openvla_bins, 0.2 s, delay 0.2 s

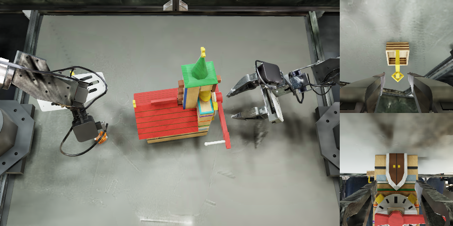R 162 -19 842, -86 30 41, 14 92 -38, 54. L -233 -65 822, -18 -9 98, -92 35 -14, 33. Camera 839, 0 -38 -92

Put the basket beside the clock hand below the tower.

128 128 128 128 128 128 255 127 127 132 128 128 128 154
